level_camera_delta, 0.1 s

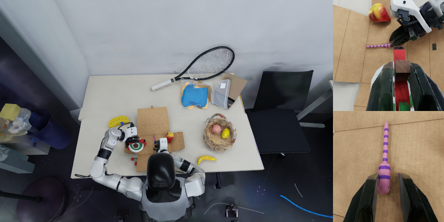R -75 1157 414, -40 61 68, 91 37 20, 20. L -169 992 391, 68 72 11, 17 0 -99, 14. Camera 1174, -1 86 50, 100 1 0

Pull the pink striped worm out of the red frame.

R500501496499500499499 L500500500500500500486
